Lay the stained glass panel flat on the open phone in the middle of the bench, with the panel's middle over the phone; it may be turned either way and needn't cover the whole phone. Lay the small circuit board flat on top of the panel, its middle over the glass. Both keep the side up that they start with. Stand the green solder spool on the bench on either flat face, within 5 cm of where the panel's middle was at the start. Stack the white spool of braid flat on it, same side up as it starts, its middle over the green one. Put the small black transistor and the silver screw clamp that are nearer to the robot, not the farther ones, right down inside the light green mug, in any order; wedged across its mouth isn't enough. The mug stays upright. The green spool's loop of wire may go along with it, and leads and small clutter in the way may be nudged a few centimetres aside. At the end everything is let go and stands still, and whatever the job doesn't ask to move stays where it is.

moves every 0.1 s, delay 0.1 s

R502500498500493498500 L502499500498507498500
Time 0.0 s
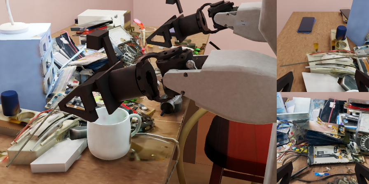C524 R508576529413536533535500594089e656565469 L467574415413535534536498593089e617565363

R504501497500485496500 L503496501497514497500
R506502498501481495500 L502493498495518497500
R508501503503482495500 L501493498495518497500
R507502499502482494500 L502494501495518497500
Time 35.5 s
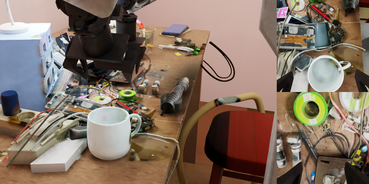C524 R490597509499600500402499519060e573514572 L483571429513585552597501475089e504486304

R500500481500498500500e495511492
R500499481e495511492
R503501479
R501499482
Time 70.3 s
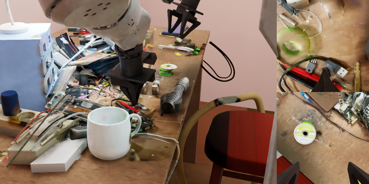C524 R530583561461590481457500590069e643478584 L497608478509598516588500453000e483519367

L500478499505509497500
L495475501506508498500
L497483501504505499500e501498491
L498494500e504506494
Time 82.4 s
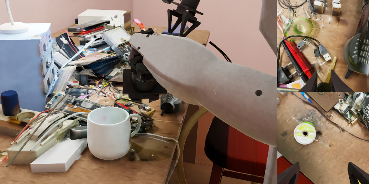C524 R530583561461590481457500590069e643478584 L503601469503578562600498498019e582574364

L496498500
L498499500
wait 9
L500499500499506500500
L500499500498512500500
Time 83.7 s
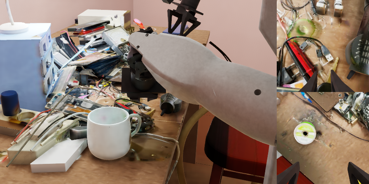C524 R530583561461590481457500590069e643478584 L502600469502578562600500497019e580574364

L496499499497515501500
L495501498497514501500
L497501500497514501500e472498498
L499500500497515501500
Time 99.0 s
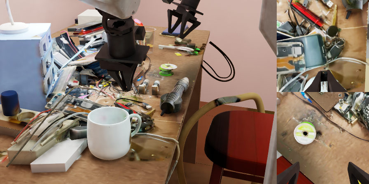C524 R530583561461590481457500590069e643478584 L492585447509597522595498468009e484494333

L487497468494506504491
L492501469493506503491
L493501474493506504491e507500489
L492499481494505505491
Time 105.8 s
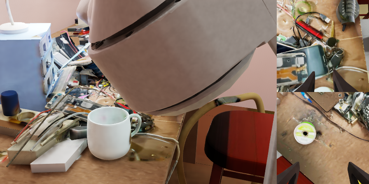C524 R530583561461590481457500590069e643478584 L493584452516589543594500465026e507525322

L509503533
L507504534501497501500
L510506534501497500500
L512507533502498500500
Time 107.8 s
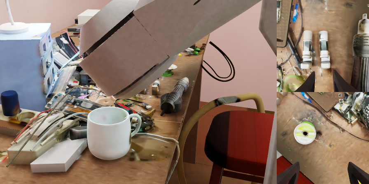C524 R530583561461590481457500590069e643478584 L508597499510587549598500479026e498540364

L503506506e487487509
L501505505
L490499510
L496502506
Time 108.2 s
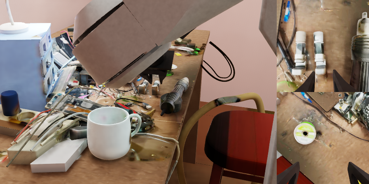C524 R530583561461590481457500590069e643478584 L511601500512587549598499478026e496538367

L499501503e493493505
Le493492503
hold
L495496503
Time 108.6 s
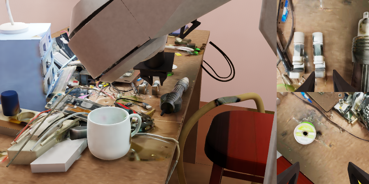C524 R530583561461590481457500590069e643478584 L512602501512587548598499478026e495537368

L496498502
hold
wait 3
L500503501500496500500
L500506502500493500500
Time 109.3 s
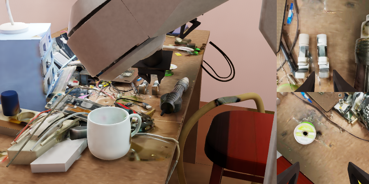C524 R530583561461590481457500590069e643478584 L510601502510586549598501479026e495537368

L503512505499495499500e503505507
L510523506498499498500e499500513
L506518509
L500500500
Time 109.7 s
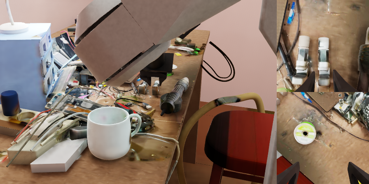C524 R530583561461590481457500590069e643478584 L510604503508586550599500485026e496539370

L500500500500500500500
L501496498
L496503499
L499501499
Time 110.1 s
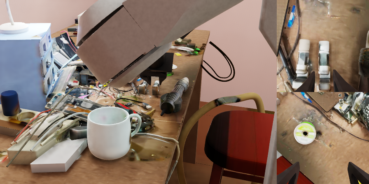C524 R530583561461590481457500590069e643478584 L511604504508586550599500484026e497539370

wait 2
L501502495
L502503492498499499500
L501503493
L502503497e493492501
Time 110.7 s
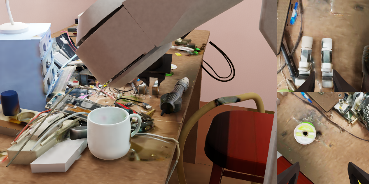C524 R530583561461590481457500590069e643478584 L510605503507586550599500485026e496539370

L502503500e491490503
L501503501
L497499505
L498502504
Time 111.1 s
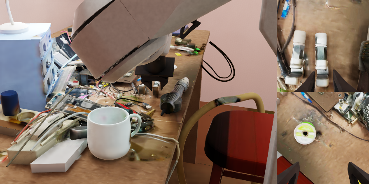C524 R530583561461590481457500590069e643478584 L511607502508587549599499485026e495538370

L501504503
L501502502
Le496496502
Le496495501
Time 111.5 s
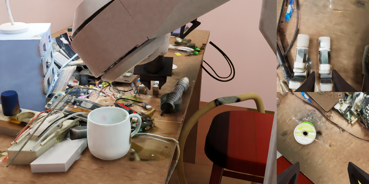C524 R530583561461590481457500590069e643478584 L511607504508587549599499486026e495537371

hold
L499499501
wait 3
L500502502
L500504503
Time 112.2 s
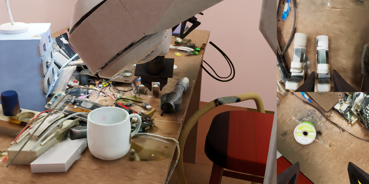C524 R530583561461590481457500590069e643478584 L511608503508587549599499485026e494537372

L500505504
L501505504
L501505503
L501505503
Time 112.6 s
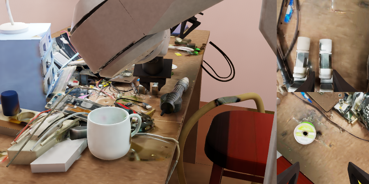C524 R530583561461590481457500590069e643478584 L510609505507587549599500486026e494537373

L501504502
L501504501
L501502500
hold
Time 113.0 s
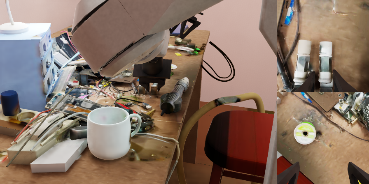C524 R530583561461590481457500590069e643478584 L510610506507587549599499486026e495537374

L501501499500500500481
L501502499500500500481
L501501499500500500488
L500500500500500501489
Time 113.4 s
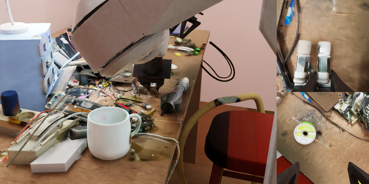C524 R530583561461590481457500590069e643478584 L510610506507587549599499486020e495537374

L500500500500500501489
L500495499
L500490499
L500480497
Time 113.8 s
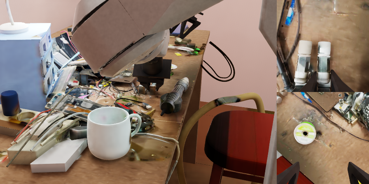C524 R530583561461590481457500590069e643478584 L510609506507587549599500486020e494537374

L499472495
L496468493e486481491
L493467493e484478492
L494478496
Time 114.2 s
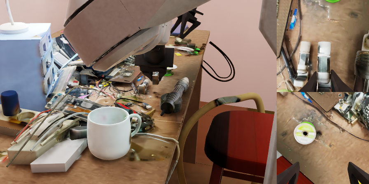C524 R530583561461590481457500590069e643478584 L511600505508587549599499486020e492534372

L496491498
L500500497
L502503496
L502502498
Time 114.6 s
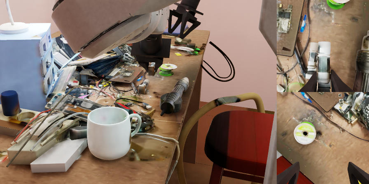C524 R530583561461590481457500590069e643478584 L509594505506586550599501486020e489530371

L501501499
hold
L501501498
L501501498
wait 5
L496493489499502500490
L493485479497504500490
L489482471496504501490
L481477474497503503490
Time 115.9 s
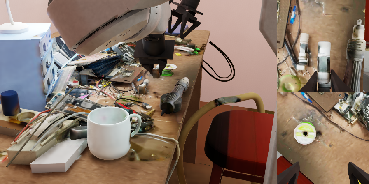C524 R530583561461590481457500590069e643478584 L511593498511588546598497482020e488527368

L483478474497504503490e482464483
L486481473497505502490e483463483
L486482472496507502490
L482482473496509504490
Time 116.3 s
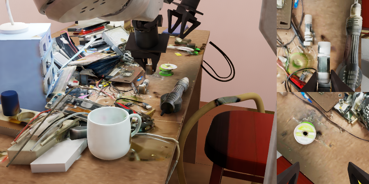C524 R530583561461590481457500590069e643478584 L507587487513591540597497475020e482515361

L481485473495511506490
L483486473495512506490
L484487472495512506490e495473485
L483488472495511506490e498479483
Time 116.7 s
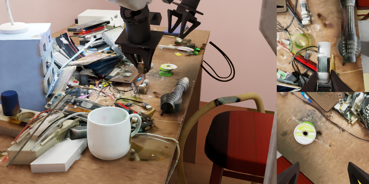C524 R530583561461590481457500590069e643478584 L502583475513595530591500460020e477501356

L483490471495511505490
L489495467494512503490
L485489472495512505490e503487481
L482487474496511506490e505494479
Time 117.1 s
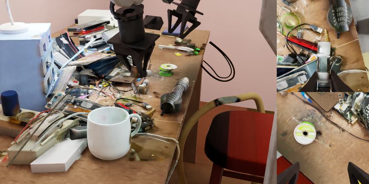C524 R530583561461590481457500590069e643478584 L497581462513597518583500444020e477493350

L487493470495511504490
L490496468494512504490
L487495470494512505490e507497480
L484493472495511506490e508500480
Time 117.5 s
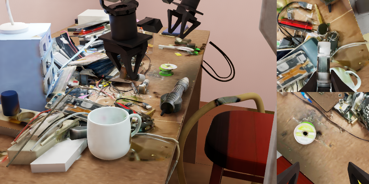C524 R530583561461590481457500590069e643478584 L492578450509599508572499431020e479490343

L485497471494510509490
L487498470492510512490
L488499472491510512490e507505487
L487498475492510512490e508509486
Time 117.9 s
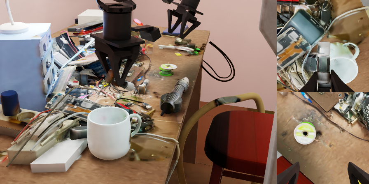C524 R530583561461590481457500590069e643478584 L486577438495600497562500421020e481489337

L487500476493509512490
L492503475493507509490
L493501482495506507490e508507489
L494499493498504505490e508512491
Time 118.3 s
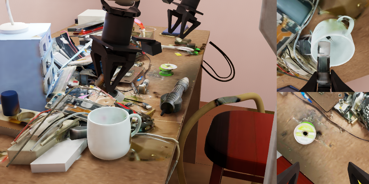C524 R530583561461590481457500590069e643478584 L481577428479597488552500415020e484491333

L496501492498503503490
L499503489497503503490
L497501490497503504490
L495498493498503504490e510515491
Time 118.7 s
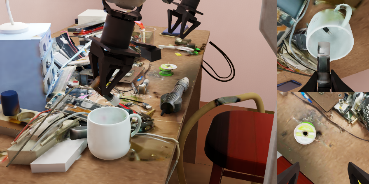C524 R530583561461590481457500590069e643478584 L480578425473595486548500412020e486494330

L495497494498503504490e512519490
L495500493498503504490e512519489
L504509486496503501490
L503505492
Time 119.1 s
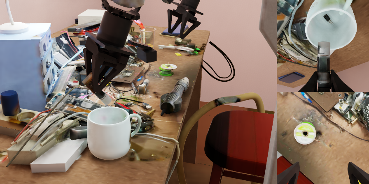C524 R530583561461590481457500590069e643478584 L477576423467593484545501411020e488497327

L499499498
L496496502e504508498
L497497502e504508498
hold
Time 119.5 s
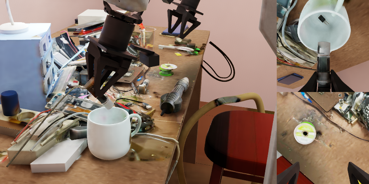C524 R530583561461590481457500590069e643478584 L476576422465592484544501410020e490499326

L504505496
L501501499
hold
hold
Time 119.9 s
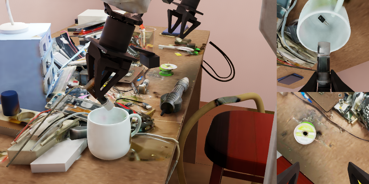C524 R530583561461590481457500590069e643478584 L477577422466593484544500410020e491501326

hold
L500511500
L502522499
L504527500
L506527501e512530501
L503515503e514529499
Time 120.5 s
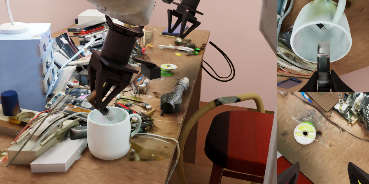C524 R530583561461590481457500590069e643478584 L478584421466593483543500410020e492504326

L504516502e514528499
L508521499
L508517499
L504511501
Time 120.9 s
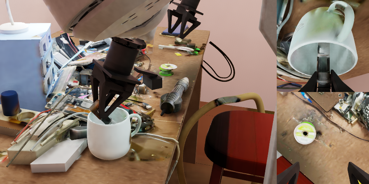C524 R530583561461590481457500590069e643478584 L480590422467593483544500410020e496512326

L500507503e507513501
L498507503e508515501
L502508501
L508511498
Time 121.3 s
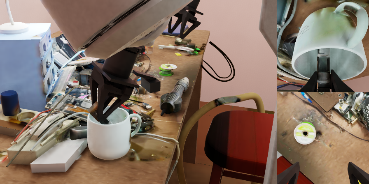C524 R530583561461590481457500590069e643478584 L478592423465592485544502410020e497516326

L502508501
L500508502
L499505502
L500502501e505507500
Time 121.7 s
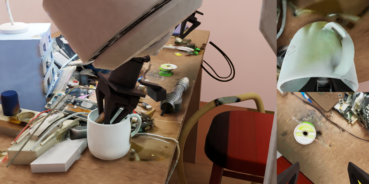C524 R530583561461590481457500590069e643478584 L481596422467593483544499410019e498518326

Le504506499
hold
L502503499
hold
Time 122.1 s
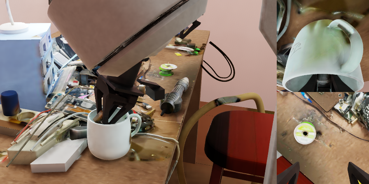C524 R530583561461590481457500590069e643478584 L480595423466593484544501410019e499519326

hold
hold
L499500500500500500514
L500500500500500500509
L500500500500500500506
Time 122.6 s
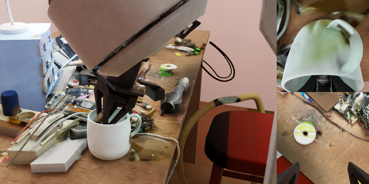C524 R530583561461590481457500590069e643478584 L480596423466593484544500410025e499519326

hold
hold
hold
L501493500
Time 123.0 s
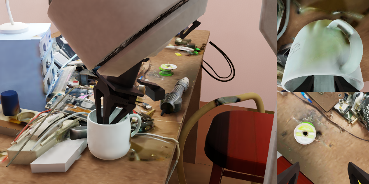C524 R530583561461590481457500590069e643478584 L480596423466593484544500410028e499519326

L502487501
L501482501501499499500
L501479501502498498500
L498474497504496494500
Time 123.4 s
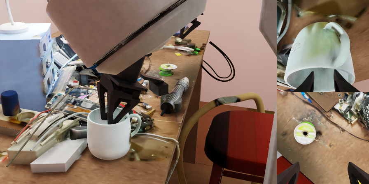C524 R530583561461590481457500590069e643478584 L482592423468593484544499410028e499518326

L499473495507494489500
L498472493508492488500
L497473491507492488500e502477482
L500474493507493488500e501476483
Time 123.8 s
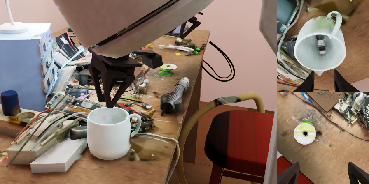C524 R530583561461590481457500590069e643478584 L482581422485598491552500415028e500513320

L496470494507492489500
L494480496505495495500
L497495497
L501502498
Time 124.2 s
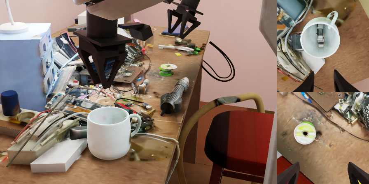C524 R530583561461590481457500590069e643478584 L480571420497600498559500420028e500506315

L503502501
hold
hold
hold
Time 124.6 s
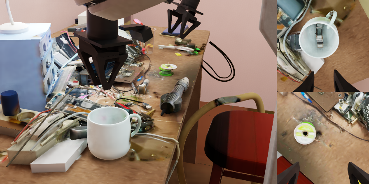C524 R530583561461590481457500590069e643478584 L481572420497600498559500419028e501506315

hold
hold
hold
hold
